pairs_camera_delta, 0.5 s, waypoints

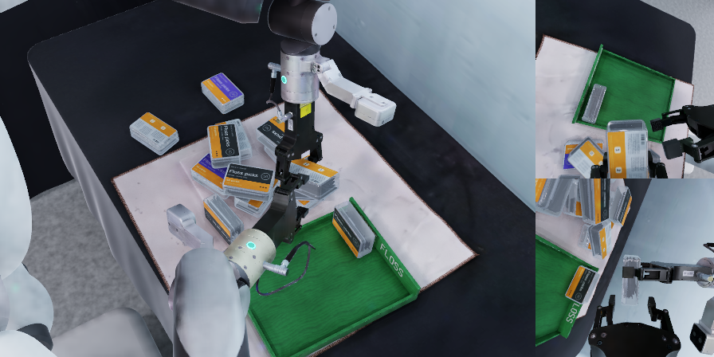R 48 29 931, 46 -46 76, -2 -86 -51, 52. L 51 -7 996, 2 86 51, -67 39 -63, 57. Camera 932, 0 -61 -79

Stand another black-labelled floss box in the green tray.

R: position x=+16 y=-16 z=+28 rotation rx=-0.4 ry=-0.1 rz=+0.0 grip=-46 | L: position x=+0 y=+0 z=+0 rotation rx=-0.1 ry=+0.1 rz=-0.1 grip=-41
